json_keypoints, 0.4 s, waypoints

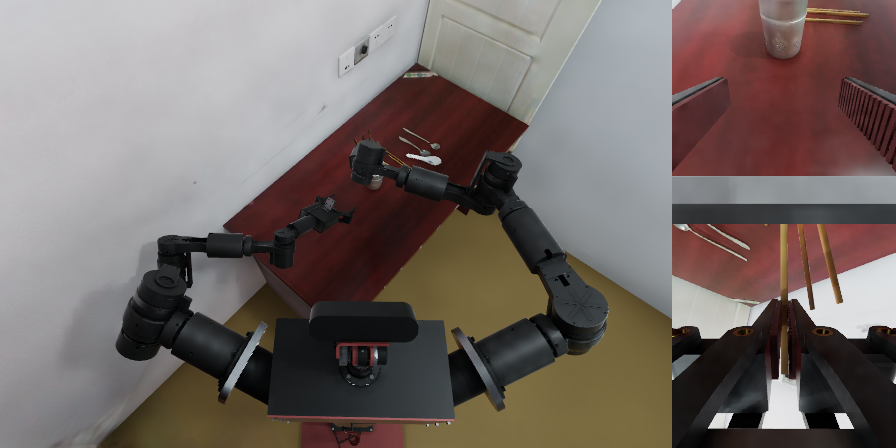R 724 -48 255, 82 -11 -56, 1 99 -17, 5. L 560 40 112, 67 -47 -58, -57 -82 1, 84. Camera -170 24 1293, 48 3 -88, 2 -100 -2
{"right": {"points": [625.2, -35.6, 322.0, 723.5, -60.6, 256.8, 723.9, -36.3, 252.6]}, "left": {"points": [479.9, 96.4, 181.4, 530.4, -2.3, 112.2, 589.5, 82.8, 111.6]}}

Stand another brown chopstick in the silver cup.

{"right": {"points": [626.4, -29.0, 285.7, 723.3, -63.5, 220.9, 723.8, -24.7, 213.0]}, "left": {"points": [479.9, 96.3, 181.4, 529.8, -3.2, 112.2, 590.0, 83.4, 111.6]}}
